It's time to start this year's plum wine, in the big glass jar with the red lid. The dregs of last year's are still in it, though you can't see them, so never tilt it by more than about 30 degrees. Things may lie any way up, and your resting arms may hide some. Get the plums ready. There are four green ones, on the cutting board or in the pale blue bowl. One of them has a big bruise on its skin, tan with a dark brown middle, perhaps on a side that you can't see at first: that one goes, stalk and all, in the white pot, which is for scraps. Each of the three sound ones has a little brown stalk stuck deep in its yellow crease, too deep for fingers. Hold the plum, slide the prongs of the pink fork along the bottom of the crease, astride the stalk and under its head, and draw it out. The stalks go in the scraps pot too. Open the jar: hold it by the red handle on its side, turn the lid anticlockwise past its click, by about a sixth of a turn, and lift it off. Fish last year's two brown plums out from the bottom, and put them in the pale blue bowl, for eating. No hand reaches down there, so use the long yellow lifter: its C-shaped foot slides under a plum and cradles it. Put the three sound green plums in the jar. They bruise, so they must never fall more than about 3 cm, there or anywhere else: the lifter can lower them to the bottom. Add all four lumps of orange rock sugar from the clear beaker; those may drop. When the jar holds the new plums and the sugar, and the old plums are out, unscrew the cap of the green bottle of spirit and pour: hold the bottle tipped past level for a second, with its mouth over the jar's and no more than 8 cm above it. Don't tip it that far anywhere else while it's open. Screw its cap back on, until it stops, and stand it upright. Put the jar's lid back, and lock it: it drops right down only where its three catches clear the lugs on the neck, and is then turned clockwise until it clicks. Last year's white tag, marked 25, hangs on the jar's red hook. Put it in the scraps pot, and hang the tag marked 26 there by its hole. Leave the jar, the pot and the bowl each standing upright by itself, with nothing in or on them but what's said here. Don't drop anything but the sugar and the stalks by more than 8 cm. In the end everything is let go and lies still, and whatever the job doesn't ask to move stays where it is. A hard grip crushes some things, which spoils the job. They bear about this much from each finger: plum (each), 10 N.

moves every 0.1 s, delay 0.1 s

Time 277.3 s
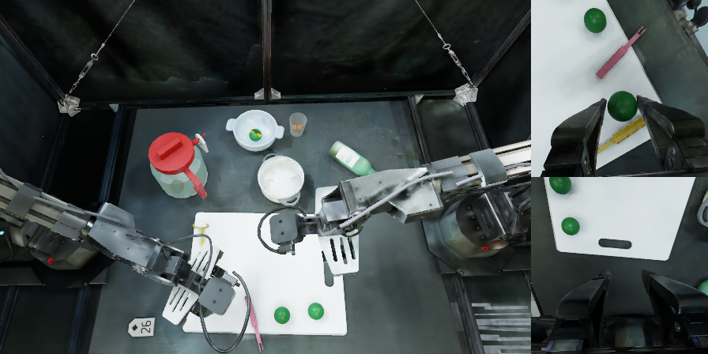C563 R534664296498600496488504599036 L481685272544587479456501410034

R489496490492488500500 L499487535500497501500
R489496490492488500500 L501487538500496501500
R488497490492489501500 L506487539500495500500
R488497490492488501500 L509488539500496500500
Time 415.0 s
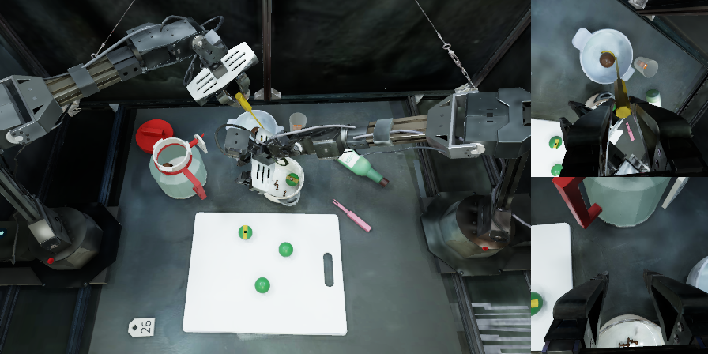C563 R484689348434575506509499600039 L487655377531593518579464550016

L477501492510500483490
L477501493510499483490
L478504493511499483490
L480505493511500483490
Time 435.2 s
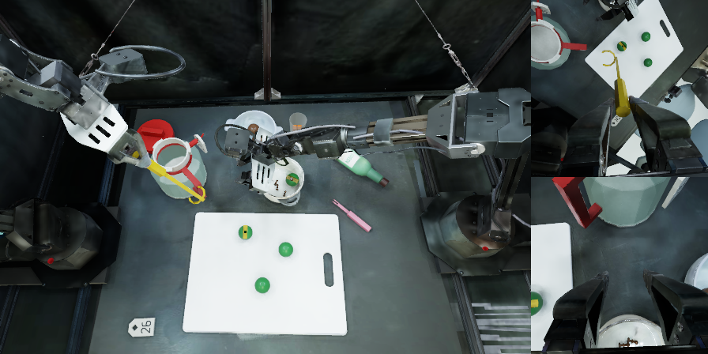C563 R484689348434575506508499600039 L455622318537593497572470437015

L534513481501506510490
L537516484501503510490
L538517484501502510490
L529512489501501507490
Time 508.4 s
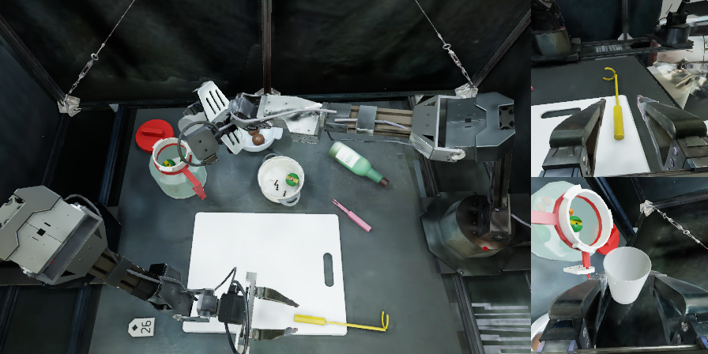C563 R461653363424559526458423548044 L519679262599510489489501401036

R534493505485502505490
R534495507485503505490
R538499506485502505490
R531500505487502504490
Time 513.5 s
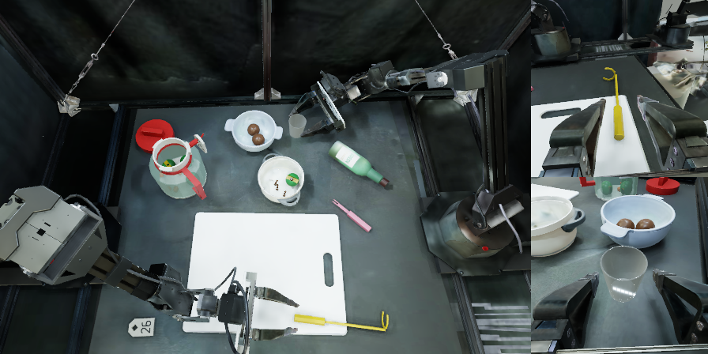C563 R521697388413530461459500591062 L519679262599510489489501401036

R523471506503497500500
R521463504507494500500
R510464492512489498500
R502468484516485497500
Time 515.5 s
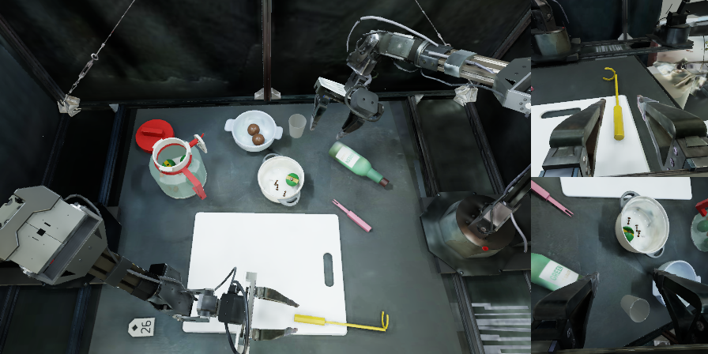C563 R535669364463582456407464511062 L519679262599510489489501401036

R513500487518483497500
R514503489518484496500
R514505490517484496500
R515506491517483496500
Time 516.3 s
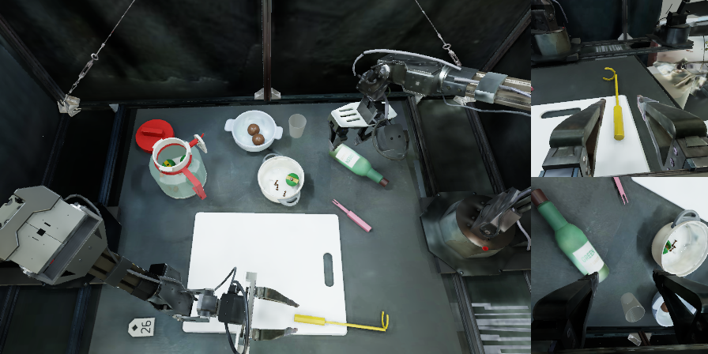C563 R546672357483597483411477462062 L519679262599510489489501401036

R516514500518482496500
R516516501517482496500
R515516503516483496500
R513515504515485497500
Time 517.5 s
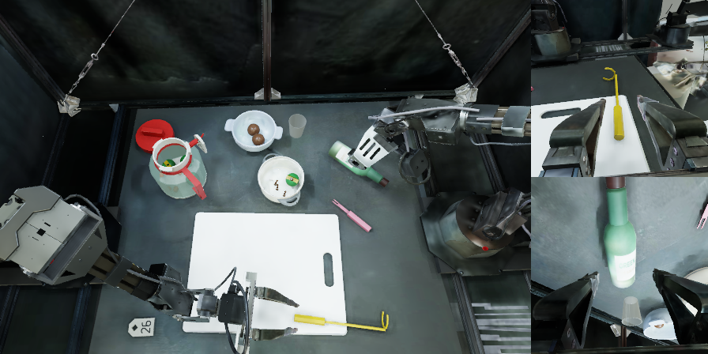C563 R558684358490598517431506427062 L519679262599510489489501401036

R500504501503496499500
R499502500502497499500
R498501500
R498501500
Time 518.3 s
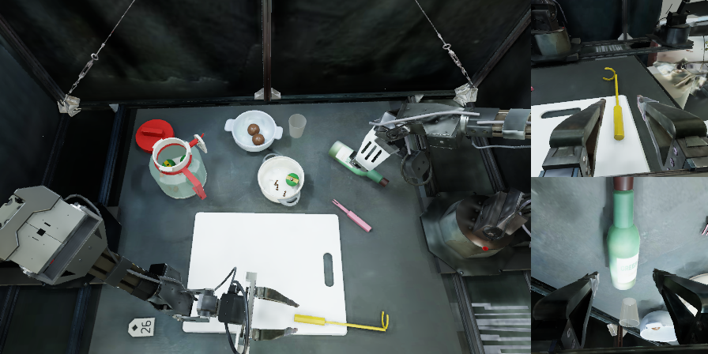C563 R558685358490598520435509425062 L519679262599510489489501401036

hold
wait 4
R499507502
R497515504
R498521503
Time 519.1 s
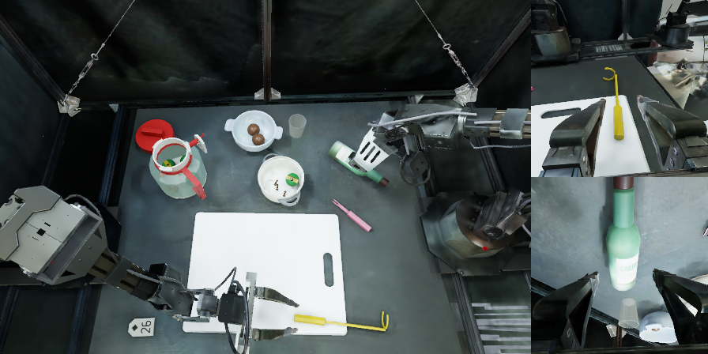C563 R558686359490597520435509424062 L519679262599510489489501401036

R501523503
R502523503
R503523502
R504523503
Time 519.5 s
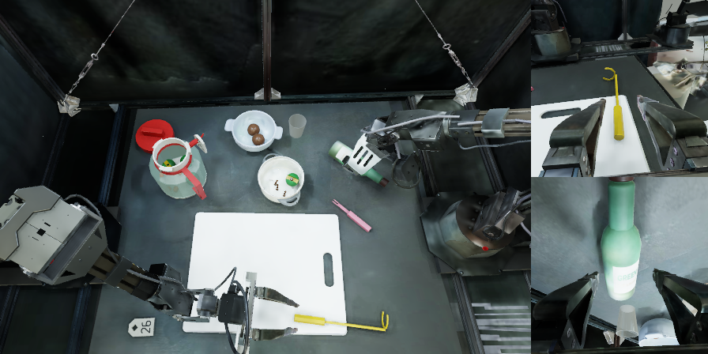C563 R555693360489597521436509424062 L519679262599510489489501401036

R504523503
R505516502
R506508500
R507504500
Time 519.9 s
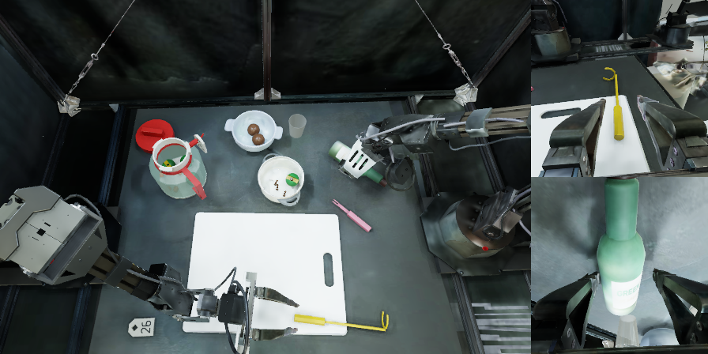C563 R555699361489597521436509424062 L519679262599510489489501401036

R507503499
R507503499499501499460
R507503499499501499460
R504502500499501500460
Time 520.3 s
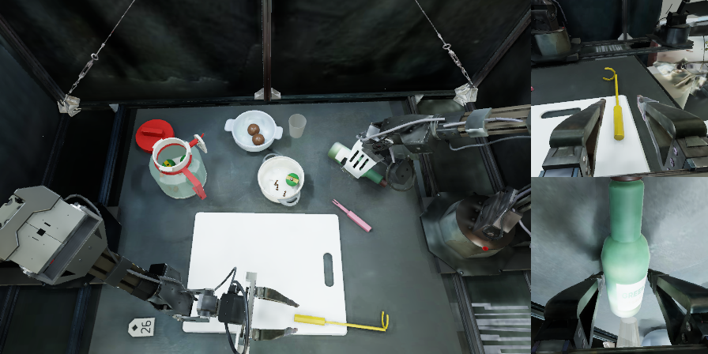C563 R555699361489597521436509424048 L519679262599510489489501401036

R504502499499501499460
R503502499500500499460
R503502499500500499460
R501488499
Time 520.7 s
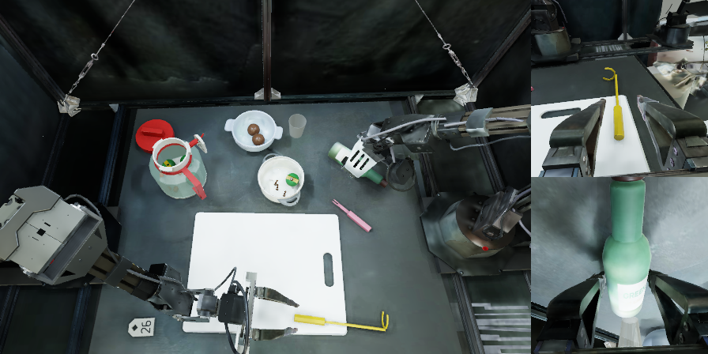C563 R556699361489597521435509424047 L519679262599510489489501401036

R500475498500501501490
R493465492500504506490
R484461489502507512490
R475467482501509517490
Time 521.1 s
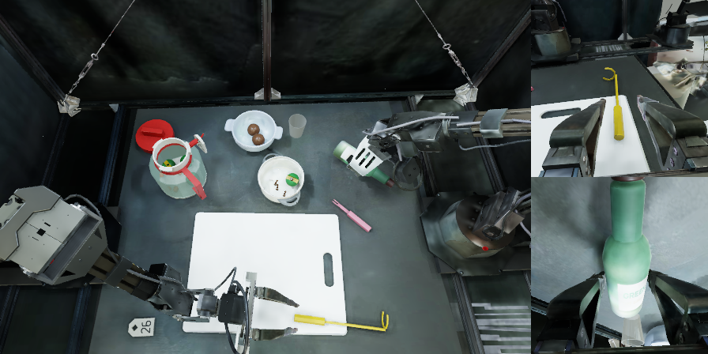C563 R558693359489598520432507427047 L519679262599510489489501401036

R471474475500510520490
R470480472498510520490
R469481471497510520490
R467482470495509520490 L492493506499502507500
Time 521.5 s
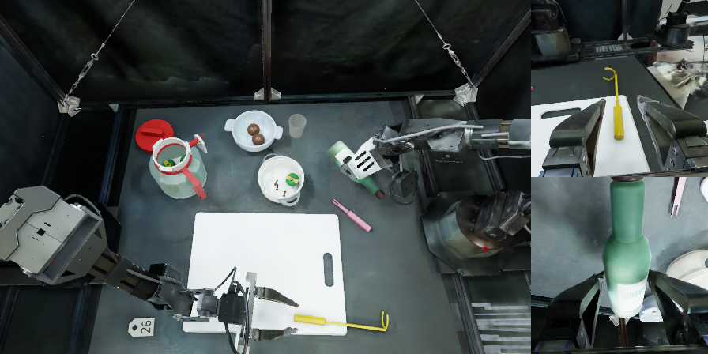C563 R550685352472594521422491438047 L519679262599510489489501401036

R466482469494509520490 L484486510498504515500
R475486478496505514490 L487486511498503512500
R474486478495505513490 L485485515498502513500
R471485476492507515490 L479485516498503517500
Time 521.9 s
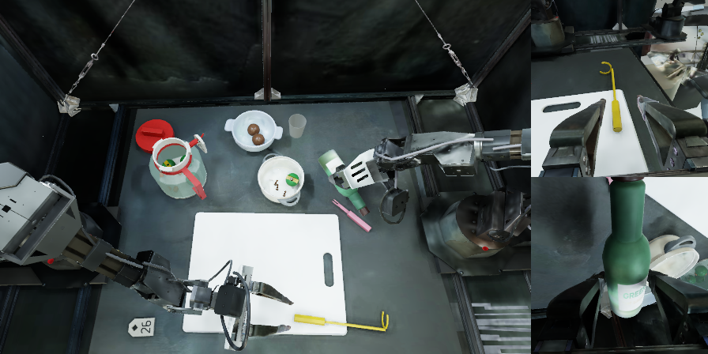C563 R542681343458589518419472448047 L515675263596522485485497401036

R473486479493505513490 L483486514498503514500
R471486477492505513490 L481485516499503514500
R468485475490507514490 L477485518500503517500
R471485478492505512490 L481486515500502514500
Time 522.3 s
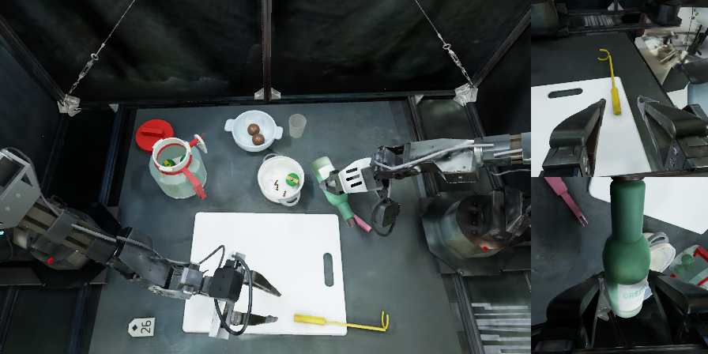C563 R535679336448585514419458459047 L509670267590538479481492402036

R468484477491505512490 L479485517501502515500
R463481476489507514490 L475483517502504517500
R466482479491505512490 L480484515501503514500
R465482478490505512490 L482480515501502513500
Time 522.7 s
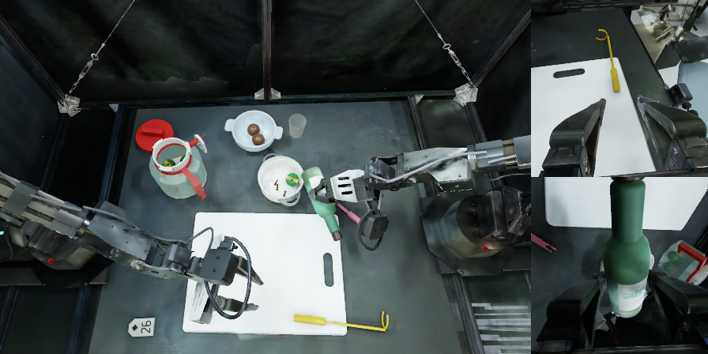C563 R528677328441580509422445471047 L500665272580555476479489403036

R461481476487507513490 L479477516503502516500
R466482479490506512490 L484480515505502512500
R464480478489507512490 L484479517506502513500
R460480476486508513490 L481477517506502516500
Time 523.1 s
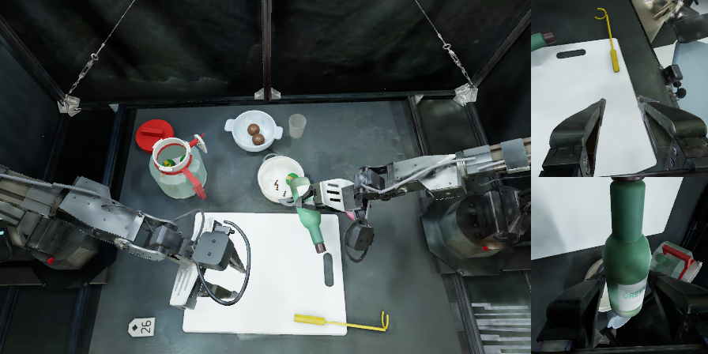C563 R520676322435576504425436486047 L492659276568569475477488403036

R467481481490505511490 L486481514504501512500
R466480479488505511490 L485481514505500513500
R461480477485508512490 L482479515506501516500
R456480473482510513490 L479476517508501519500
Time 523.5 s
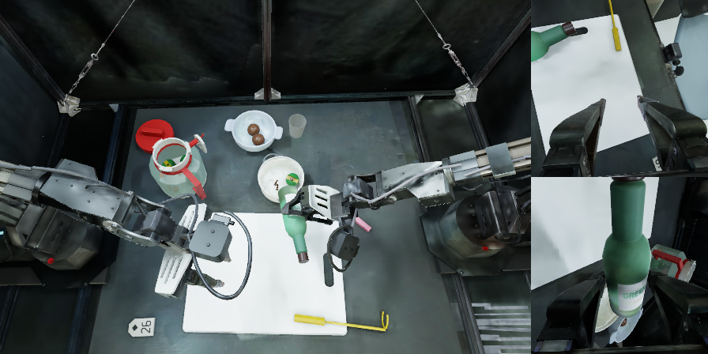C563 R512674316429571500429429501047 L485654280554581478476489403036

R455479472481510514490 L478475518509500520500
R456479474481510513490 L479477517509500520500
R457480475481510513490 L480480516509500521500
R458480476480511513490 L481482516510499521500
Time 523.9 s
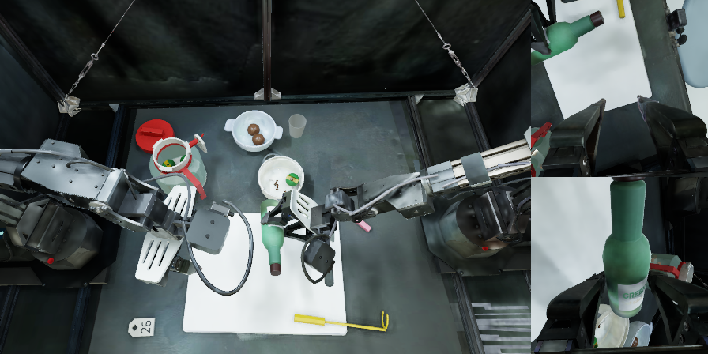C563 R501674309423563495438426526047 L476645285533593486476494403036

R459479476480510513490 L482483516510498521500
R460480478480510513490 L483483514510498521500
R461479479481509513490 L483484513509498521500
R462480480480509512490 L490490508506498514500
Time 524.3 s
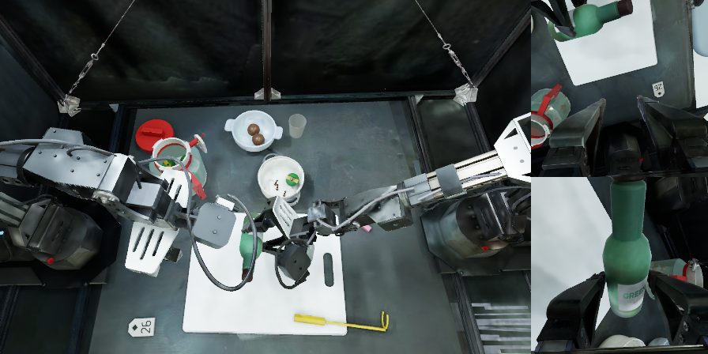C563 R491674303417555493449431551047 L468639290508600497478499402036

R463480481480510512490 L497496503503498507500
R465479482480510512490
R466479483480510513490 L503501500
R467479484479510513490 L503501499
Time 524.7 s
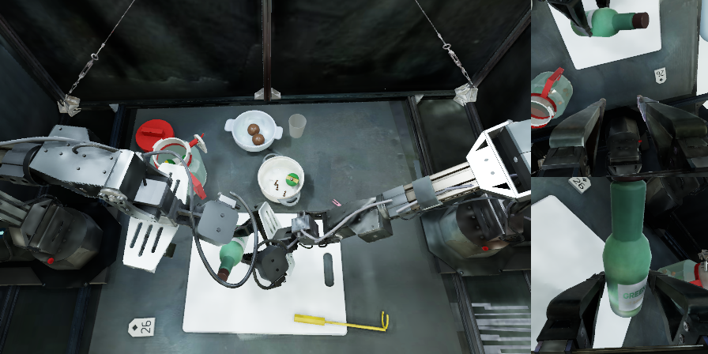C563 R482675298413548492462442572047 L466638291500600500480500402036

R468480486479509513490 L503501499
R470480488479509512490
R470480488480509512490
R472479489480509513490
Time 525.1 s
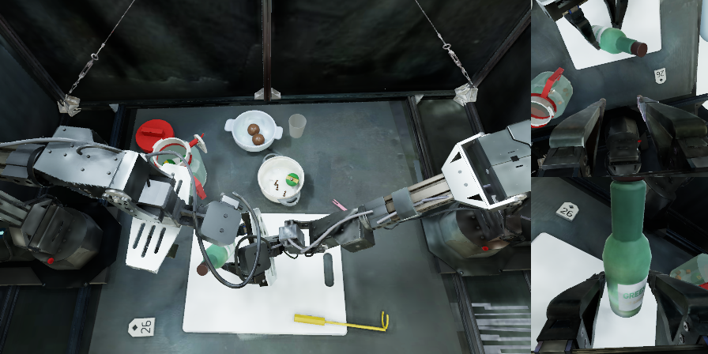C563 R474677296409540494476459588047 L466638291499600500480500402036

R474479490480509513490
R480478491486506511490
R482478493488505510490
R482478493487505510490
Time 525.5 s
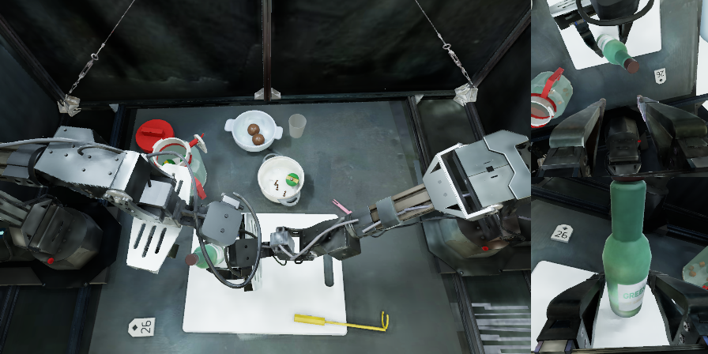C563 R469679294406534497488476596047 L466638291499600500480500402036

R483478493487505511490
R486476492491503510490
R486475493491503510490
R486477494489504509490
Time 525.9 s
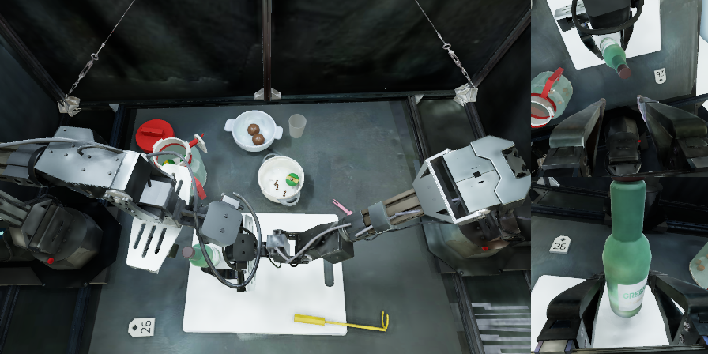C563 R466681295405530499495487599047 L466638291499600500480500402036

R485478496488505510490
R486477495490504510490
R488476493494502509490
R490475492497500507490
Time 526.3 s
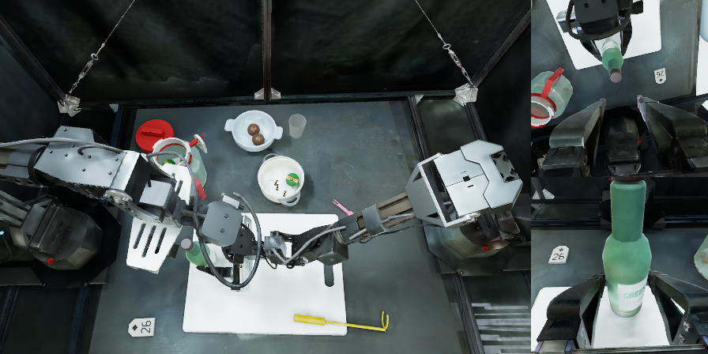C563 R464682295404527501501498600047 L466638291499600500480500402036

R491473491498499507490
R491473492498499507490
R491473492498499507490
R491473492498499507490
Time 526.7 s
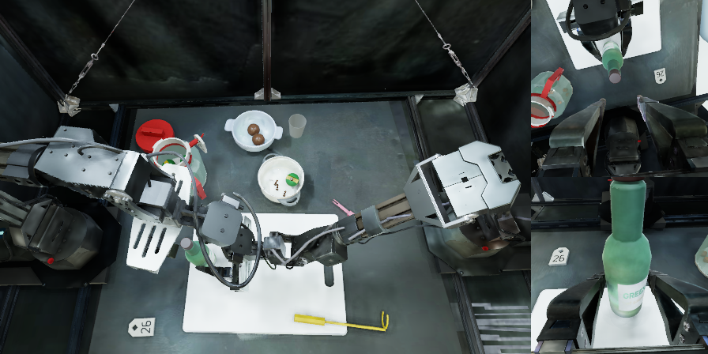C563 R464682295404527501501499600047 L466638291499600500480500402036

R494477493499499506490
R496483495500500504490
R498486498499500503490
R499490500
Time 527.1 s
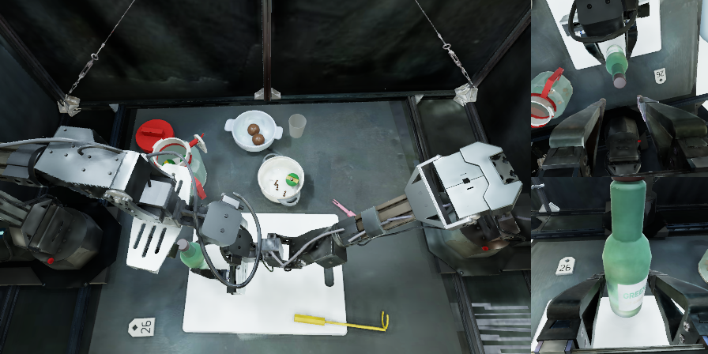C563 R462678293403523501501501600047 L466638291499600500480500402036

R499495501
R500498501
hold
hold
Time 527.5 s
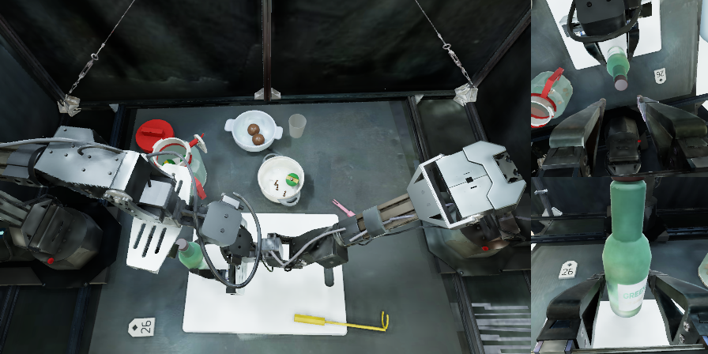C563 R462676293402521500500501600047 L466638291499600500480500402036

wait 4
L499507500
L499514499
L498520499
L497521498
L496520499
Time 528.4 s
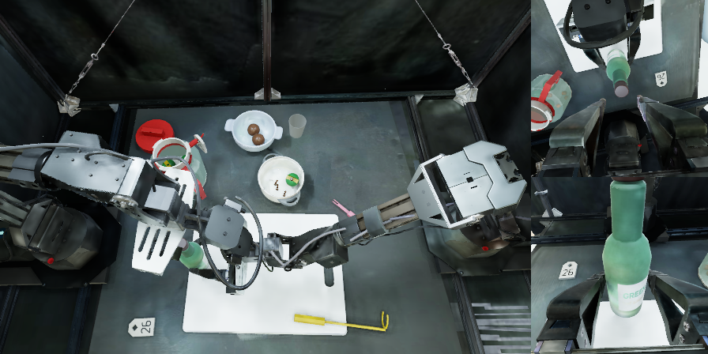C563 R462676293402521500500501600047 L467642291499600500480500402036

L496520500
L497519500
L497518500
L497512500
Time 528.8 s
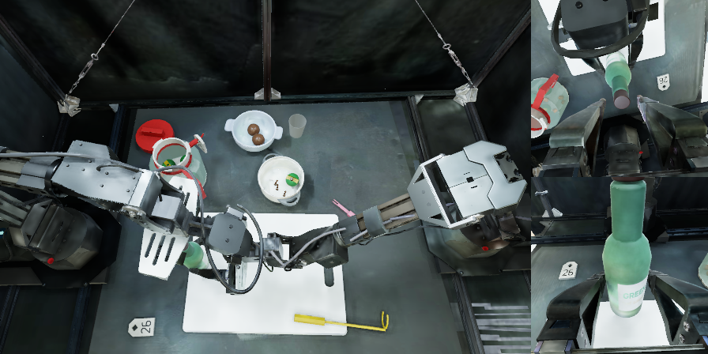C563 R462676293402521500500501600047 L467648291499600500480500402036

L496507500
L496504500
L496503501
L497501500501500501464
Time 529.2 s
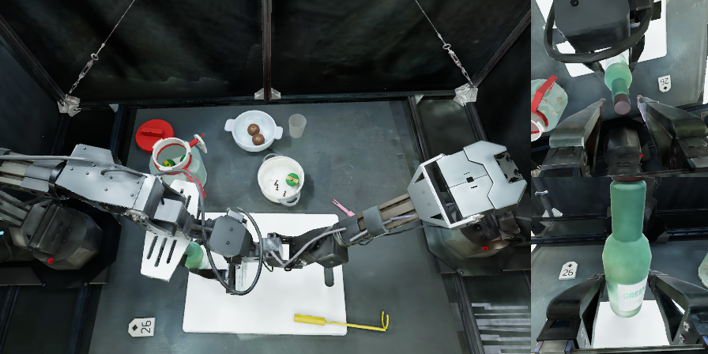C563 R462676293402521500500501600047 L467650291499600500480500402036

L498501500501500500464
L499500500500500500479
L499500500500500500481
L499500500500500501481
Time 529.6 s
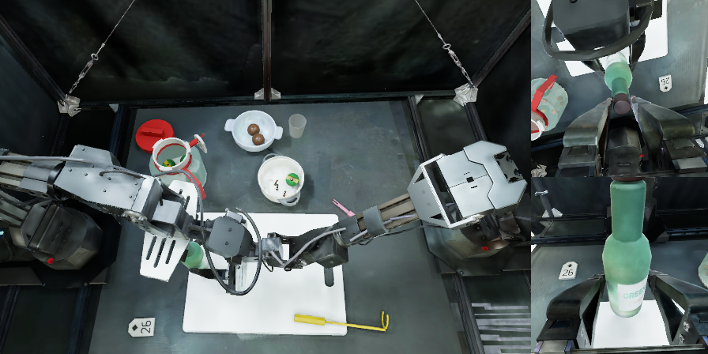C563 R462676293402521500500501600047 L466650291499600501481501402020

L499501500500500501481
L499500500500478500490
L499500500500455500490
L500501500499443500490
L500500501499441500490
L500501501499441500490
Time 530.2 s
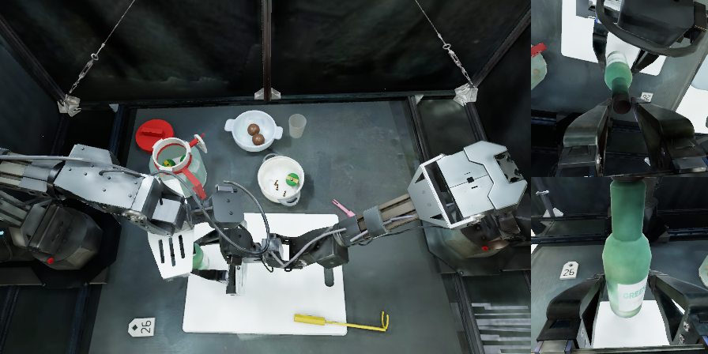C563 R462676292402521500500501600047 L466650291499600500535501406020

L500500501500440500490
L500500501500440500490
L500500501499440500490
R500501503 L501501501499463500490
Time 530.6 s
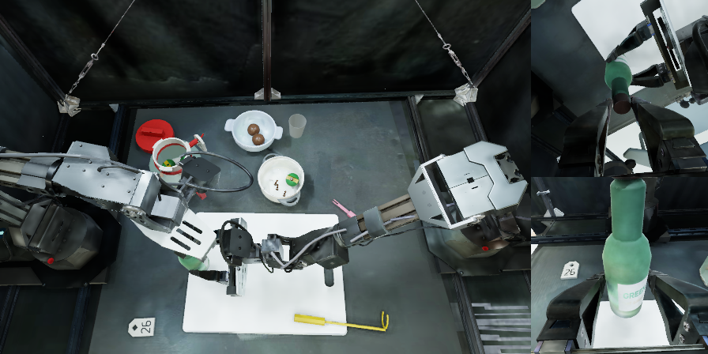C563 R462676292402521499500501600047 L465650292500600500591500459020

R499500503 L501502501500485500490
R499500502 L501503501501497501490
R499500502 L500503501
R499500502 L500497501
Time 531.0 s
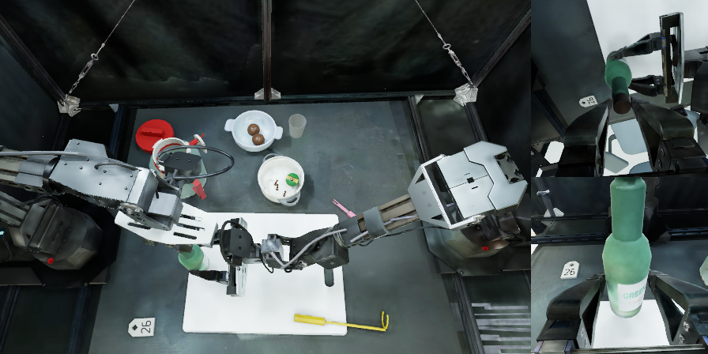C563 R462676292402521500500501600047 L465650292501600499598499480020

R499500502 L501491501
R499500502 L501485500
L502481499
L502479499
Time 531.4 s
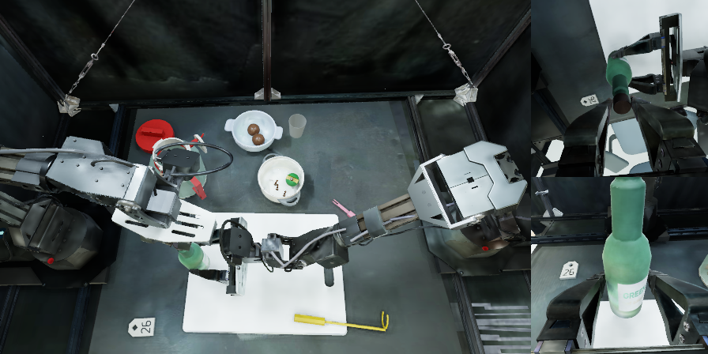C563 R462676293402521500500501600047 L464647293500600500598500480020

L503477499
R500500494 L504485499
R500500494 L504492499
R500500495 L504497499
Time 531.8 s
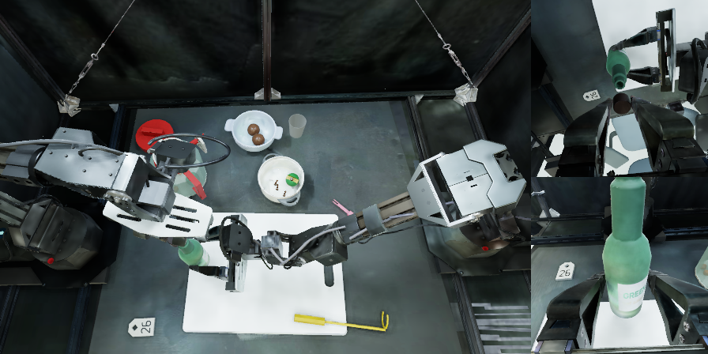C563 R462676294402521501501501600047 L464641293499600500598501480020

R500500495 L504498499
R500500496 L504499499
R500500498 L504499499
L503499499
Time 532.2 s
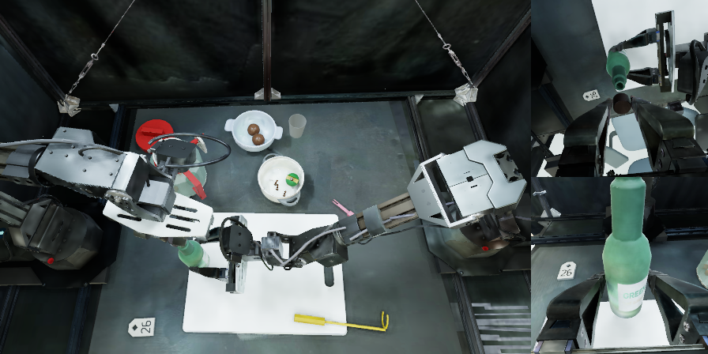C563 R462676293402521500501501600047 L464641293499600500598501480020

L502499500
hold
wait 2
R504496506493502497490
R509491511486503494490
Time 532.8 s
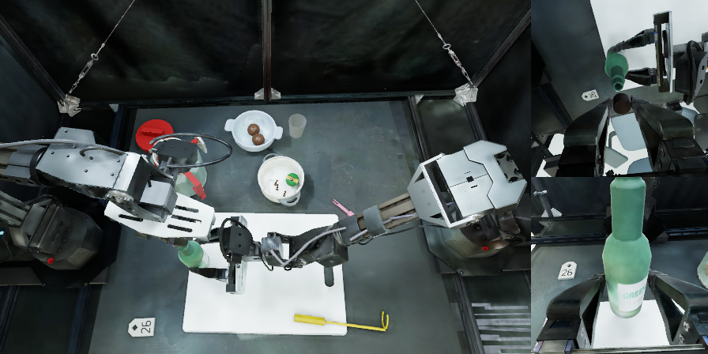C563 R462676293402522500501502600047 L465641292500600500598500480020

R510485517481505493490
R511486524481506492490
R509490527481507491490
R508492526481507491490
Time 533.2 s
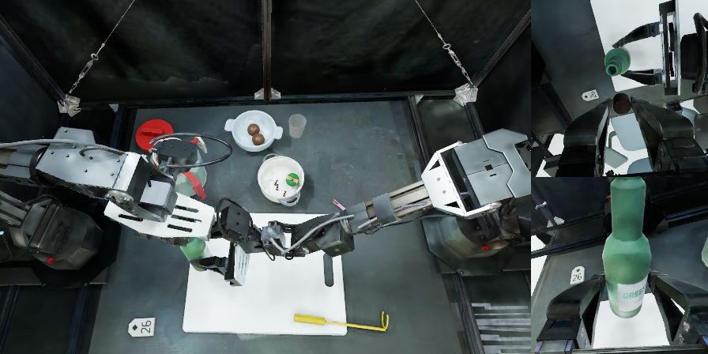C563 R464672296405530499506524597047 L465640292500600500598500480020

R504491526481508492490
R500489526481508494490
R494487526481509495490
R491487528482509495490
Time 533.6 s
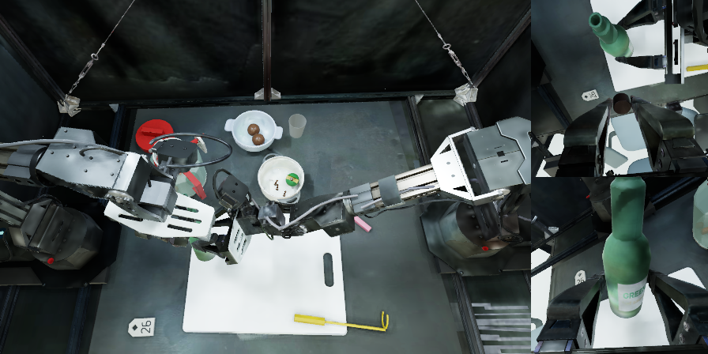C563 R465671303408540499519545587047 L465640292500600500598500480020

R487487528482509495490
R485489529482510495490
R480495531482510494490
R478502530481511494490
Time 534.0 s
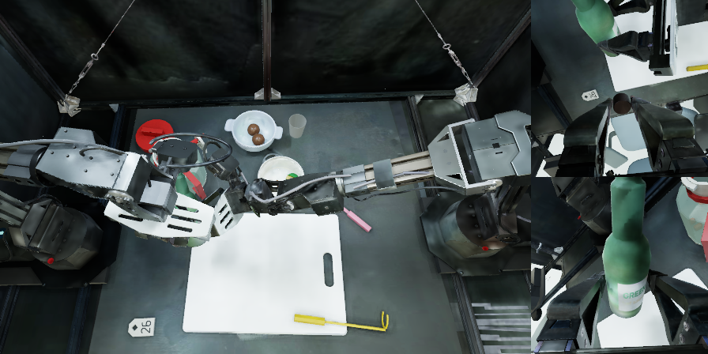C563 R460666310411545499531562572047 L465640292500600500598500480020

R477504529483510495490
R479503526487508496490
R482502522489507497490
R488502517493505497490
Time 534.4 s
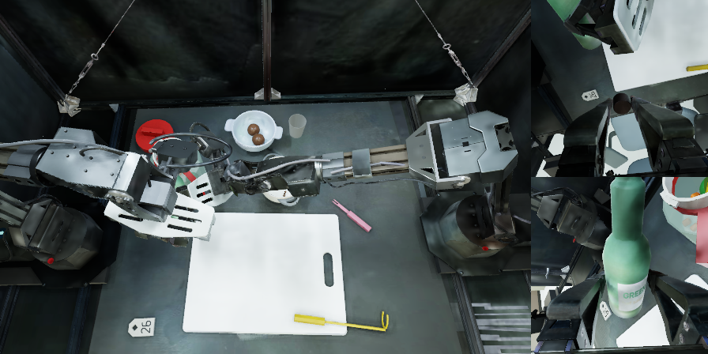C563 R452666318413550500542573553047 L465640292500600500598500480020

R490502513495503498490
R491502513496503499490
R491502513496503499490
R493502513496503499490
